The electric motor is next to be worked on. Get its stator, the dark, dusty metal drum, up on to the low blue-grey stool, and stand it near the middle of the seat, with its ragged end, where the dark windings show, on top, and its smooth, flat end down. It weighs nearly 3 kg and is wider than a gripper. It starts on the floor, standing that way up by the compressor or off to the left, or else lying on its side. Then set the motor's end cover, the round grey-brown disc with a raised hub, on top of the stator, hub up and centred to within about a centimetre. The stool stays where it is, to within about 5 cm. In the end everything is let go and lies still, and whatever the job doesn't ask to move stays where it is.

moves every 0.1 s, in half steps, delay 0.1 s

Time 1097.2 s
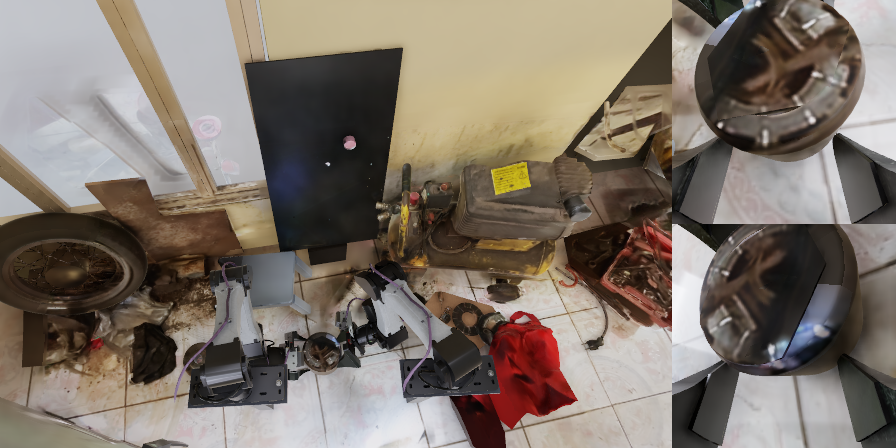C562 R501840312411541478498544590087 L480839309592537512505519402087

R482492486492492502500 L517488504510506491500
R482490484491490504500 L517486504512506489500
R480488484491490506492 L517488504512506489492
R480488484491490506492 L517488504510506489492
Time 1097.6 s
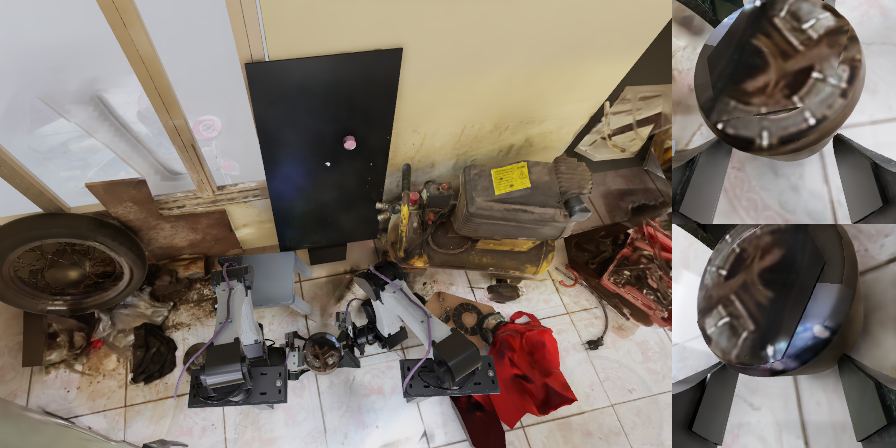C562 R501840312412542478499544590087 L480839309592538512505519402087

R480488484491490506492 L517488504510506489484
R480488484491490506490 L517488504510506489492
R482488484491490506490 L517486504510506489492
R480488484491490506490 L517486504510506489492
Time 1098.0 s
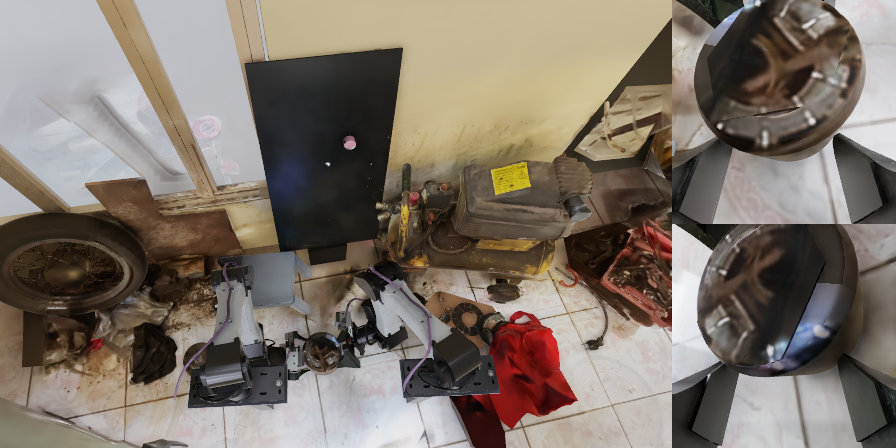C562 R501840312412542479499544590087 L480839309592538512505519402087

R480488484491490506490 L517488504510506489490
R480488484491490506490 L517488504510506489490
R480488484491490506490 L517486504510506489490
R480488484491490506490 L517486504510506489490
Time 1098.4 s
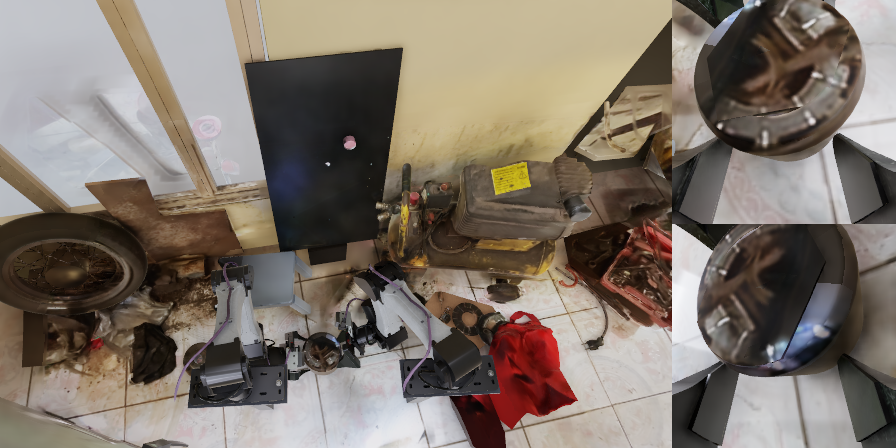C562 R501840312412542479499544590087 L480839309592538512505519402087

R480488484491490506490 L517486504510506489490
R480488484491490506490 L517488504510506489490
R480488484491490506490 L517488504510506489490
R480488484491490506490 L517486504510506489490
R480488484491490506490 L517488504510506489490
R480488484491490506490 L517486504510506489490
R480488484491490506490 L517486504510506489490
R480488484491490506490 L517488504510506489490
R456462496496482519490 L526466496506502474490
R432434508502476534490 L533444490502498458490
R428410509504468549490 L536416497505494443490
R423386512503460563490 L541390507507490428490
R430378509487458567490 L540380511493484428490
R438368507472456573490 L537370516478480427490
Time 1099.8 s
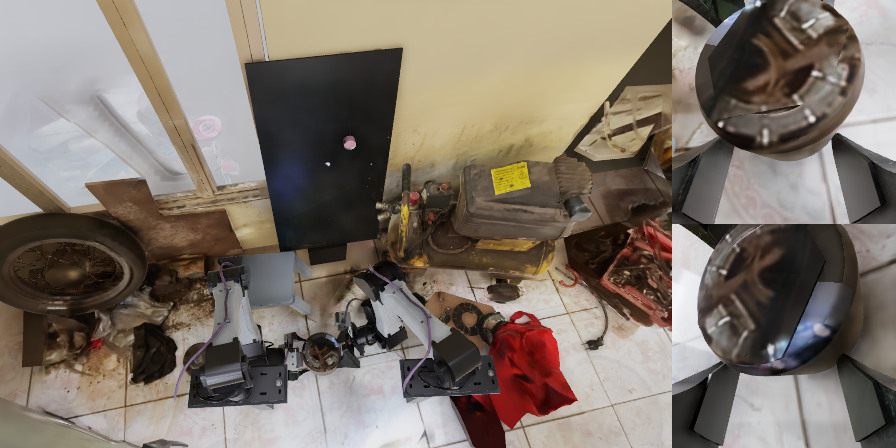C562 R501840312412541478498544590085 L480839309592536512506519402085

R440364515460454573490 L536364520461476425490
R442366514467454570490 L537368518468478426490
R446368515467452566490 L539366517461474423490
R447370517471456560490 L543366508452472421490
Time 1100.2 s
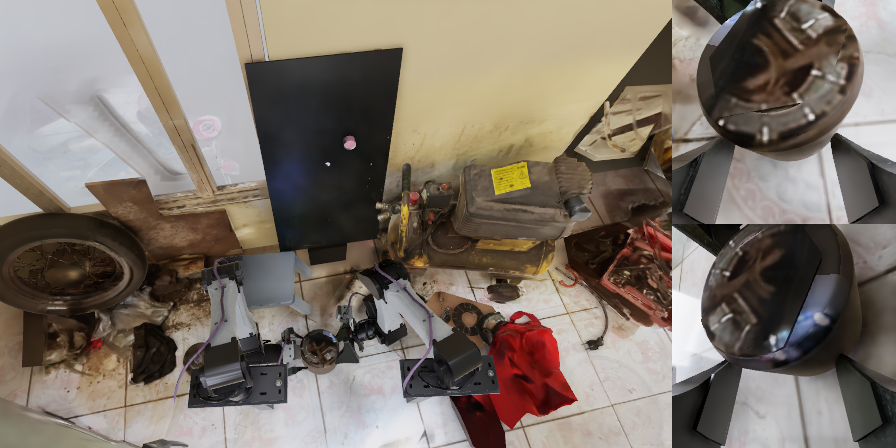C562 R500838314408531475496555583082 L478837310592537512510507401083

R445370526471458558490 L546366503441470420490
R447366521468462553490 L549366500435468419490
R451364518467464549490 L552364494427466419490
R452360514464464546490 L553362489421462418490
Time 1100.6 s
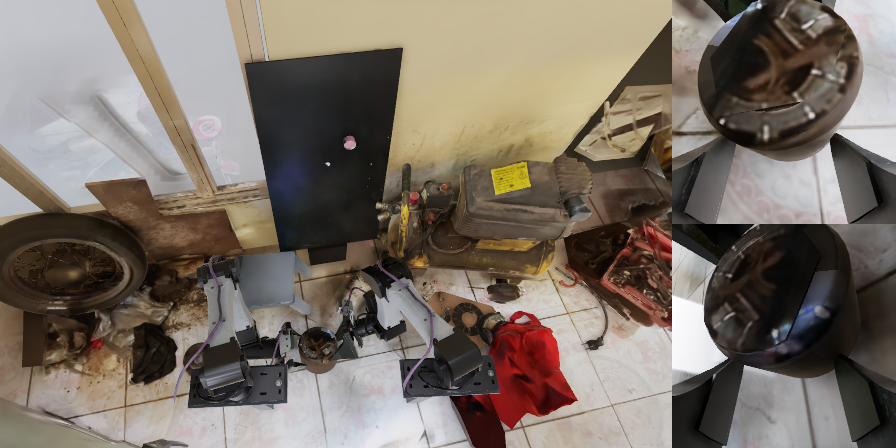C562 R499836316407526475498566575080 L477835312593535509512493401083

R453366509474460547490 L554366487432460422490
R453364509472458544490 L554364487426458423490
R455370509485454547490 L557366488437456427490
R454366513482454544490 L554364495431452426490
